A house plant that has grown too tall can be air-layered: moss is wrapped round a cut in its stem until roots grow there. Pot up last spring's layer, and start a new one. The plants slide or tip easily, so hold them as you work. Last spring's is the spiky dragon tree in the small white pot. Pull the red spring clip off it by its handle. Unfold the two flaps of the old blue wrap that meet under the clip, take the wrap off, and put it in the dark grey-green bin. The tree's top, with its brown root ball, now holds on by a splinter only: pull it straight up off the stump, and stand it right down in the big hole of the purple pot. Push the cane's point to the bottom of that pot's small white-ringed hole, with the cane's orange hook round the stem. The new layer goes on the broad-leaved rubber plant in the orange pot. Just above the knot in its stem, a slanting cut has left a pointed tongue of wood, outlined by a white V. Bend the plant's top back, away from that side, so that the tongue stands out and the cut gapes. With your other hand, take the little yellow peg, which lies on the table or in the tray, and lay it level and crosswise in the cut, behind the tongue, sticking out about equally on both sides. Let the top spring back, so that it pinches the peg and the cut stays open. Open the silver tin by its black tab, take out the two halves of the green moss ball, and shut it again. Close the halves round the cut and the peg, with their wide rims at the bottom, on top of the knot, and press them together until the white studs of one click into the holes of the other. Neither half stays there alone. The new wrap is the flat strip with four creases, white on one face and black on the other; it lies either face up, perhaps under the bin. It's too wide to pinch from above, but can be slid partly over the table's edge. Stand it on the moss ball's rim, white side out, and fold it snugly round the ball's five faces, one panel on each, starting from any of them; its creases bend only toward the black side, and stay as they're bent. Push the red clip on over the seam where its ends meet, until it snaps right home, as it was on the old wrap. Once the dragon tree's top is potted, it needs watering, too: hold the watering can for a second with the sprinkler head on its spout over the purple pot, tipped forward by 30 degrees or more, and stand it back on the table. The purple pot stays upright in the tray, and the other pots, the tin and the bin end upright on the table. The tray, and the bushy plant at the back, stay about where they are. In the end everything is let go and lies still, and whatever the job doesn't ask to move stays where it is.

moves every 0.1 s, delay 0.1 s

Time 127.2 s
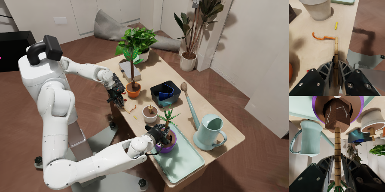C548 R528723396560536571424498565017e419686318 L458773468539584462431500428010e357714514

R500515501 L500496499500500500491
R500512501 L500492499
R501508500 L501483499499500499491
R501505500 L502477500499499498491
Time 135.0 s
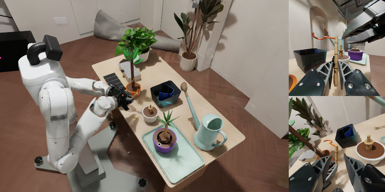C548 R478734459560543567552544426027e403721349 L478749467590493456456500410010e346725489

R505500508500498500495
R506501510
R507502511
R507504511
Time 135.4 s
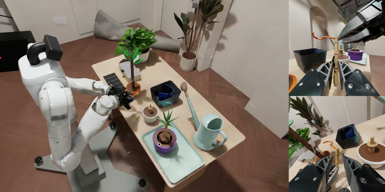C548 R481735462559543568553543427023e405722352 L478749467590493456456500410010e346725489

R508505511
R508505510
R506503508
R503502505
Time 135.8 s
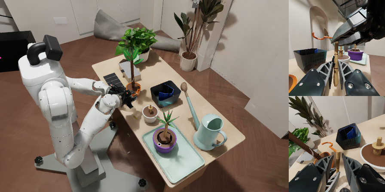C548 R484737466559543568553543427023e407724355 L478749467590493456456500410010e346725489

R501501503500499500477
R500500501500499500477
R499500501500499500491
R499500501500499500491
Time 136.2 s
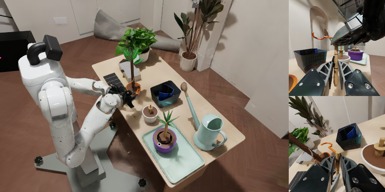C548 R484737466559543568553543427010e408724356 L478749467590492457456500410010e346725489

R499500500500500500491
hold
hold
L499500500500501500517
L499500500500501500517
L500501500500500500513
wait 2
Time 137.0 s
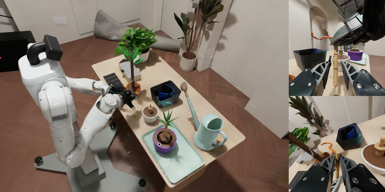C548 R484737466559543569553543427010e408724356 L478749467590492456456500410026e345725490

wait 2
R503500492499501499491 L495500502
R506500484499502498491 L491500505
R509501473498503497491 L485501509
R510502466497503496491 L482501511
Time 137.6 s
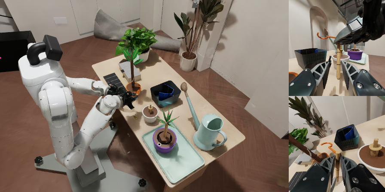C548 R486737461562542567552541425010e407722352 L475749468590492456456500410026e343724491

R510502466497503496491 L481502511500500501500
R510501466497503496491 L482502515499498502500
R510500465497504496491 L482502520499497503500
R510500463497504495491e486485479 L481502522499497503500
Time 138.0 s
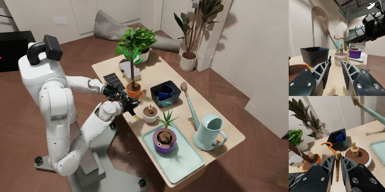C548 R491737447568540562550536421010e404717343 L467750475591494458458498409026e337721493

R506500476498502497491 L488501515
R505501475498503498491 L488502518500498503500
R508498469498504496491 L485502526499495505500
R509499464497505496491 L482504531499494506500
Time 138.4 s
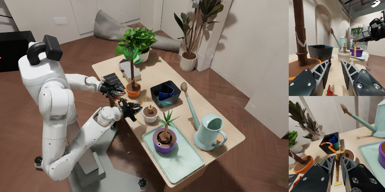C548 R494736435573538557548531418010e400712337 L461751484593498463463494407026e331718495

R505500476498503497491 L488502519499496503500
R505499476498503497491 L490502521500495504490
R507498469497505497491 L488502527499493505490
R509498464496505496491 L485503532499492506494
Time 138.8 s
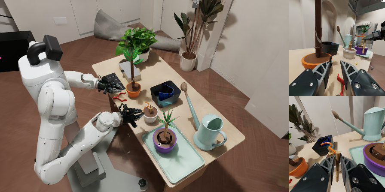C548 R497735423578536551544526414010e396707331 L456752494595504470471491405018e325714497

R505499477497503497491 L490502520500495504500
R505500476497504498491 L492501521501494504493e490495496
R508497469497505497491 L490502528501491506493e488494496
R509497464496506497491 L488501532501490506500
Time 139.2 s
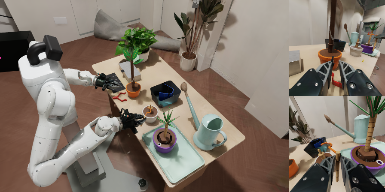C548 R500733412583534545540521411010e392702328 L452754504597512481482489402010e321711497

R505499476497503498491 L493500520500494504500
R506498476498503498491 L494500521501494504491
R510497469497505497491e488494499 L493500529502492506491
R511498464496506497491e487495500 L491499534502491507500
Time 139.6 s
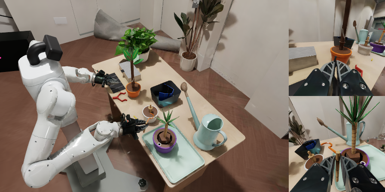C548 R502732402586532540536517408010e389699326 L449755513598518490492489401000e318708497

R507499476498504499491 L495498522501495504500
R509498476497504499491 L496499522501495504500
R513496471497505498492 L496501529502492505500
R515495466497506498491 L495500534503491506500
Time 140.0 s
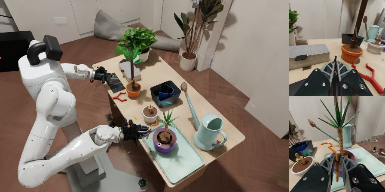C548 R506731391589531532530512405010e385697326 L447755524597526500503491400000e316706498

R510497477498504499491 L497500521501494504500
R515496481497503498492 L499500520501493504500e502503497
R521494478497504498491 L499503525501491506500
R525490477497505497491 L501500527502490505500
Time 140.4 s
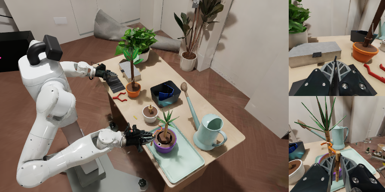C548 R513729380592530525524507403010e386697326 L446757536593535514517494402000e316706499

R516493486498503498491 L501499516502494502500
R516494497498502499491 L502501512501495502500
R519495502498502498491 L501504515501493504500
R520493505499502497491 L502503514501494503500
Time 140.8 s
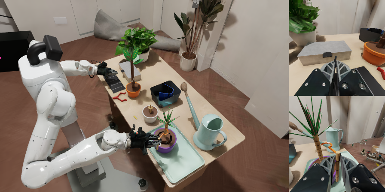C548 R520726376594528520519503402010e391699326 L446757544589539524527498404000e318708498

R516495503499502498491 L502502510500496502500
R513495503 L501502509500496502500
R508497501 L501501504500497501500
R506498503499501499492 L501502502500498501500
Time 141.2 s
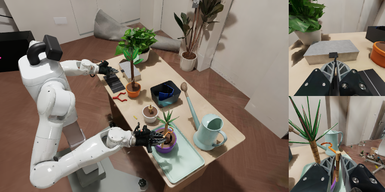C548 R525725377595526518518502402010e397701326 L446758547586541529532499405000e320710498

R505499505 L501502503
R506499506 L501501504500498501500
R507499505 L500502504500497502500
R506499505499501499492 L501501503
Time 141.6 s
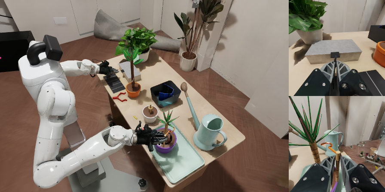C548 R527725379595526516517501401010e399702327 L446759549584543532535499406000e321710498

R505498504 L502500502
R503499502
R502499500
hold
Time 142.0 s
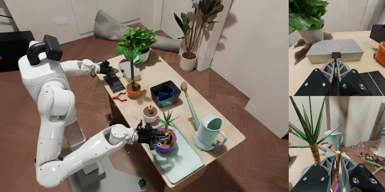C548 R528725380595526516516500401010e401703328 L447759549584543532536500407000e322711498

hold
R499500501
R497501502
R494501506500500501491
R491502507
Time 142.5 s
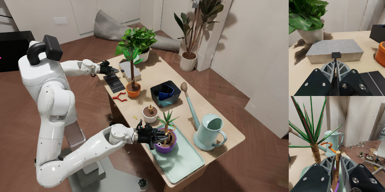C548 R527725381595526515516500401010e400703328 L447759549584543532536500407000e322711498

R491502508
R491503506
R493502505
R494502504
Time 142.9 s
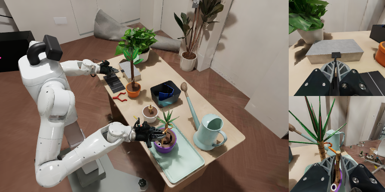C548 R524725383595526515516500401010e399704328 L447759549584543532536500407000e322711498

R494502505
R494502505
R495501504
R496501502
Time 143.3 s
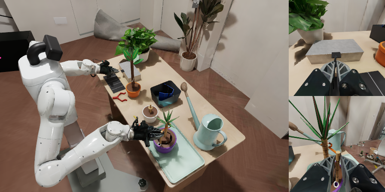C548 R522726385595526515516500401010e398704328 L447759549584543532536500407000e322711498

R498501501
hold
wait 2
R499501500 L502501501
R499502500500499501491 L504502502
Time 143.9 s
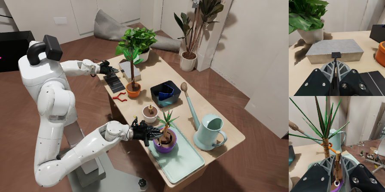C548 R521726386595526515516500401010e398704328 L447759549584543532536500407000e322711499

R499503499500498501491 L507504503
R499502499500497501491 L509506504
R500502499 L510506505
R501502499 L509505504
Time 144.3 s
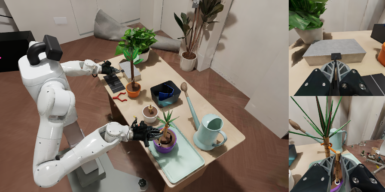C548 R521727385594527518519500402010e397703328 L451761551584543532536500407000e326713500

R501503500 L509504504
R501503500 L508504503
R502504501 L506503502
R502504501 L504502501
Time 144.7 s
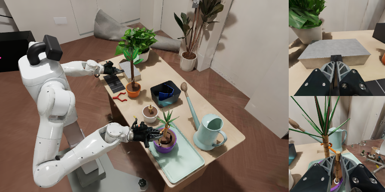C548 R521729385594528518519501402010e397703328 L454763552584544532536500407000e329714500

R501504501 L502498501
R501505501 L501495501
R501507501 L501489501
R500509501 L501483501
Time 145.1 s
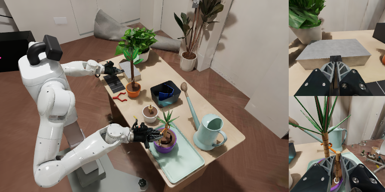C548 R521731385594528518519500402010e398703328 L454762552584544532535499407000e329714501

R500512500 L502477502
R500514500 L503474503
R501515500 L506471504
R501515500 L508470505
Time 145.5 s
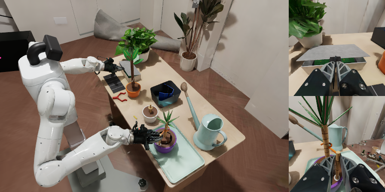C548 R521736385594528518519500402010e398704329 L455753552584544531536499407000e329713502

R501515500 L512470507
R500514500 L513471508
R500511500 L514473509
R501507500 L515475509
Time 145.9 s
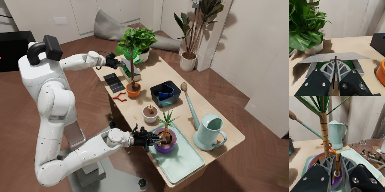C548 R521742385594527518519500402010e398705330 L460743555584544531535499406000e333713505

R501504500 L515479509e517504506
L515483508e516504505
R501500500500500500514 L513487507
R501500500500500500510 L512489507
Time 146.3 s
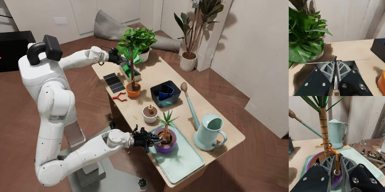C548 R521743385594528518519500402012e398706330 L466736558584543532536500407000e338714508

R500500500500500500516 L509493505
R500500501500500500509 L506495503
R491497499500500500505 L503498501
R483495497
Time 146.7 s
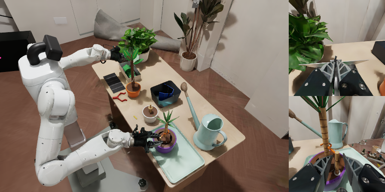C548 R521742385594528518519501402027e398705330 L469734559584543532535500407000e341714509

R481496495
R488499496
R491498497
R491497497
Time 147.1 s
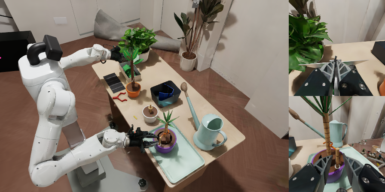C548 R515741384594528518519501402027e393702328 L469734559584543532535500407000e341714509

R491497498
R491498498
R492498498
R492498497
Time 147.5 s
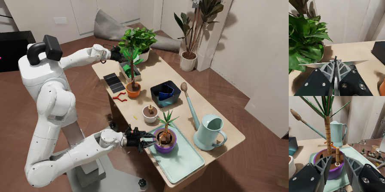C548 R512740384594528519519501402027e390701327 L469734559584543532536500407000e341714509

R493498497
R495499498
R497499499
hold
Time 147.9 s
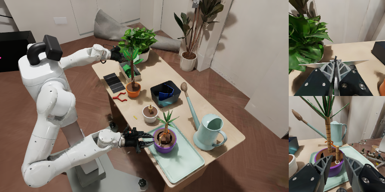C548 R510739383594528519519501402027e388700327 L469734559584543532536500407000e341714509

hold
hold
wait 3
R502501507498500500500 L509495503
R504502514496501499500 L517491507
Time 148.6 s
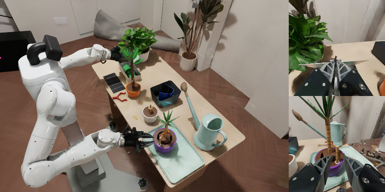C548 R510740383594528517518499402027e390701328 L470733560584544532536500407000e343714510

R508502527494501499500 L519491508
R511503534493501499500 L517495508
R511500533495500498500 L514498507
R513500532494500498507 L504498502
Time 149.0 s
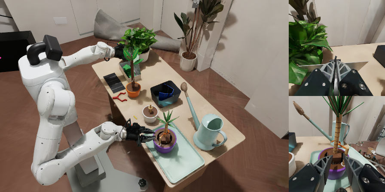C548 R513741394595528513516489402027e397708333 L477730563584543532536500407000e349714512

R515501533492500498507 L496498498
R516500534493500498500 L493498497500499501500
R520499532493501498506 L491502494500499503538
R524498531492501498506 L490505490499499504538
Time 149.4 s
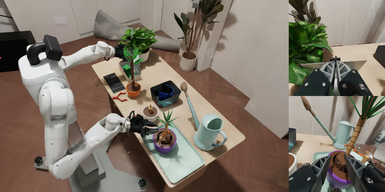C548 R519742406596528508515476404036e406717343 L475730562583545533537500407011e349714512

R525497529492500498500 L490507489498499504528
R528496525492500498506 L494516486497498506540
R531496521492501498506 L496526483496497509540
R531495519492501498500 L499528480495498509527
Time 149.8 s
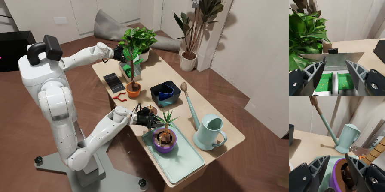C548 R529742416596527503513463408044e418722354 L472738557577555534540500408070e349716510

R533495517492501498500 L500527482496498508509e507502498
R536496515491500498500 L499529483496498509500e507501499
R535497513491500499500 L498530484496498509500
R535499511491500499500e526497523 L500521487497498506500
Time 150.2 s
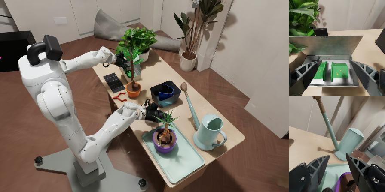C548 R542742421597525499512451413044e429722363 L471749550568565533544500410078e352718508

R536501511491499499500 L500515490498499504500
R534503509492499499500 L500511494498500503500e500496507
R531502507492499499500 L499507497e497493512
R526502505493499499500 L499502501
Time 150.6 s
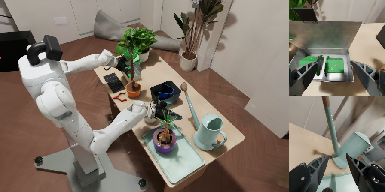C548 R554743424597524497512442420044e438720370 L471753546565569531544499410078e354718507

R521502504495499499500
R517502504496499500500
R514501503496499500500 Le496492511
R510500503 Le495490514
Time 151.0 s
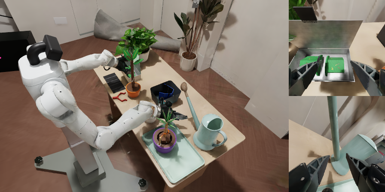C548 R562745425597523497513436424044e444717374 L471754546565569531544499410078e354717508

R508501502498500500500 L498500502
R507501502
R508501502498499500500
R508501502 Le497490513
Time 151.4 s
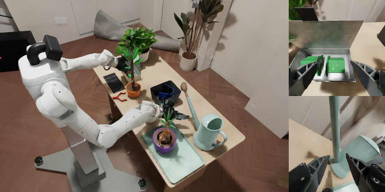C548 R566745425597523496513434426044e446716377 L471754547565570531544499410078e353715512

R508501502498499500500 Le496488515
R505500502
R502499501
hold
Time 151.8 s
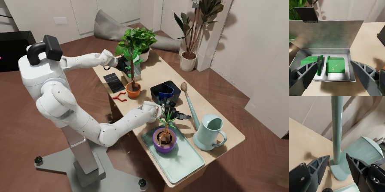C548 R567746425597523497513432428044e448715378 L471754547565569532544500410078e352713514

hold
hold
hold
hold
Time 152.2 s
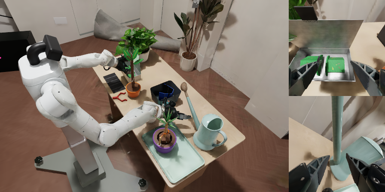C548 R567746426597523497514432428044e448715378 L471754547565570531544499410078e352713515

hold
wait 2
R503501501500501500500 L498500505
R506501502 L495500511
R511501503500502499500 L489500522
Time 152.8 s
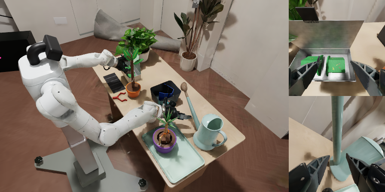C548 R569746426597523496513432428044e449714379 L470753548565569531544499410078e351711516

R515501503 L484501531
R509501503 L489501522e491485514
R509501501 L489501521e492484513
R513503500 L486501526
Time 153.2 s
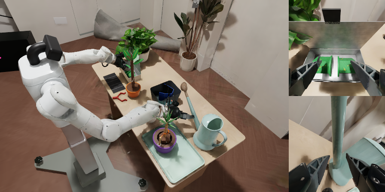C548 R573747426597522495512432428044e451712384 L466753557565569531543499410078e347706521

R511501500 L487501524
R511501501 L491505519
R514503501 L493508518
R516504500 L495513516
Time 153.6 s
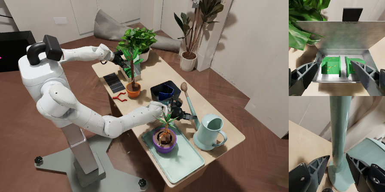C548 R579748426597522495512432428044e455709388 L462754567565569531544499410078e346703523

R516502500 L500516508
R512501501 L503518502
R508500501 L503517501
R504501501500501500460 L504516501
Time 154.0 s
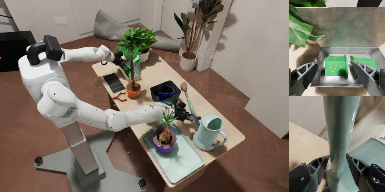C548 R584749425597522495511432428044e458705394 L463760569565569532544500410078e347703523

R501500501500501500460 L504515501
R500499502500500500471 L503511500
R500499501500500500474 L501507500
R500499501500500500474 L501504500500500500480
